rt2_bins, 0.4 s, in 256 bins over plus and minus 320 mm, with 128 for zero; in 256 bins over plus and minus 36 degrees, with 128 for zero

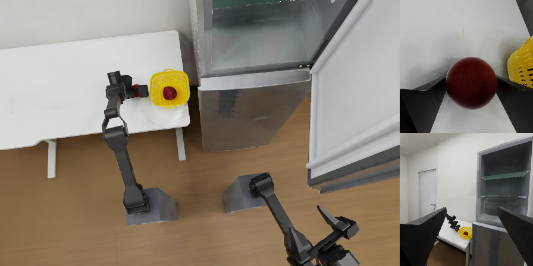R -124 -249 556, 85 45 28, 45 -89 5, 86. L 587 256 33, 49 -30 -82, -18 -95 25, 69. Camera -85 14 1224, 32 -4 -95, -13 -99 0

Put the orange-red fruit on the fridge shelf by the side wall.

0 128 128 128 128 128 128 0 128 128 128 128 129 128 77
